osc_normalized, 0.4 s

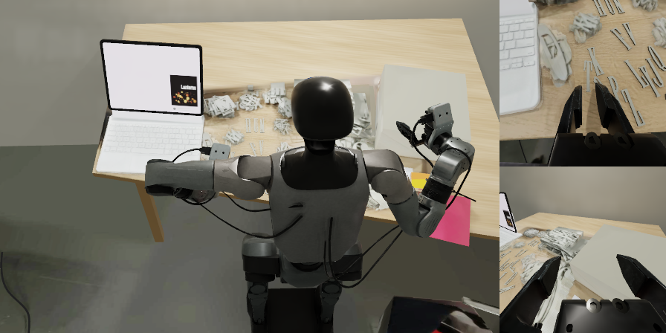R 231 -283 182, 88 37 -28, 37 -93 -5, 82. L 194 206 15, 69 -19 -70, -26 -97 1, 16. Camera -601 159 1236, 55 -2 -83, -3 -100 0

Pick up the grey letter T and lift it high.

[0.000, 0.000, 0.000, 0.000, 0.000, 0.000, -1.00, 0.001, -0.004, -0.021, 0.000, 0.000, 0.000, 0.62]
